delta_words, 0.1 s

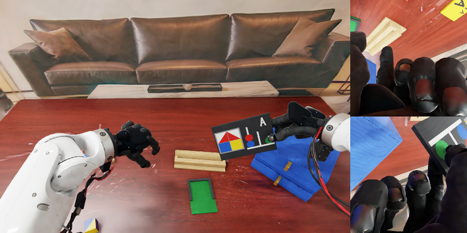R 256 409 360, -82 56 -11, -14 -38 -92, 3, tips -42 -149 165, -19 -155 152, -30 -151 102, -14 -149 95, -3 -130 70. L -72 478 333, 44 89 -11, 37 -7 93, 27, tips -26 137 201, -10 163 190, -1 133 118, 2 131 100, 14 126 83. Camera 616, 0 68 73, 100 0 0

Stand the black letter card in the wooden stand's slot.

R left 30 down 8 near 1 tipaway 1 cw 1 tipleft 3 close 3r500500500 L right 5 up 7 away 19 tipnear 3 ccw 2 tipright 2 close 1t500500500m500500500l500500500
